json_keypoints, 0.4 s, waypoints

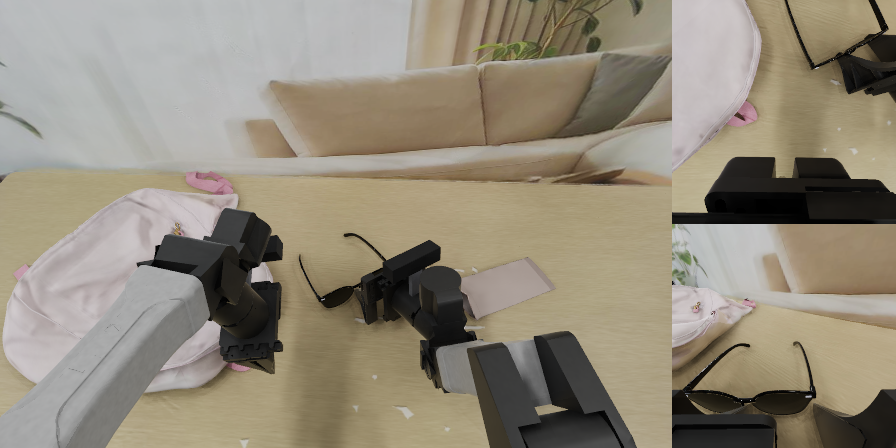R 551 -68 15, 82 52 -23, 52 -85 -9, 74. L 355 92 114, 19 -15 -97, -1 -99 15, 0. Camera 91 -38 700, 67 5 -74, 0 -100 -6
{"right": {"points": [452.5, -130.8, 42.5, 526.6, -28.1, 18.7, 575.3, -108.1, 10.5]}, "left": {"points": [331.2, 109.7, 230.2, 354.4, 82.0, 115.3, 354.6, 101.7, 112.3]}}

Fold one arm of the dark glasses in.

{"right": {"points": [458.6, -129.8, 42.5, 532.4, -26.9, 18.5, 581.4, -106.7, 10.7]}, "left": {"points": [331.3, 109.7, 230.1, 354.3, 82.0, 115.2, 354.6, 101.8, 112.2]}}
